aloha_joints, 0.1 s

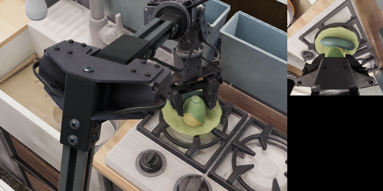R joints 16 28 -4 -12 78 -37, 347 64 61, -20 -30 -93, 83 -56 1, 46. Camera -18 -122 594, 49 38 -79, 61 -79 0
[0.283, 0.491, -0.071, -0.210, 1.370, -0.648, 0.82]

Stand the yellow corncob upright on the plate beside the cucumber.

[0.284, 0.475, -0.088, -0.210, 1.391, -0.662, 0.83]
